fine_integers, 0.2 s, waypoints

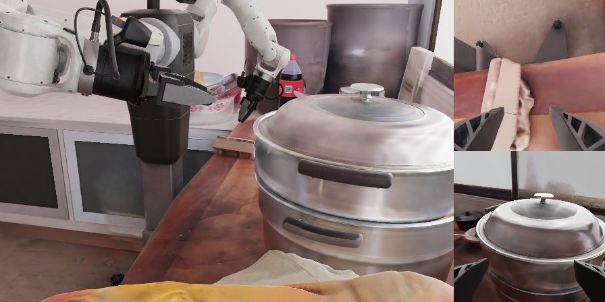R 251 -515 366, 85 45 -26, 47 -88 0, 80. L 165 317 110, -40 -22 -89, 10 96 -27, 43. Camera 429 -1128 499, -21 92 -33, 98 22 0
25069,-51453,36564,-22202,-5539,-17026,7960,16482,31663,11050,-2105,-27169,3539,4300

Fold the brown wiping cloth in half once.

25069,-51453,36564,-22202,-5539,-17026,7960,16402,31627,13989,-2090,-27250,3408,7880
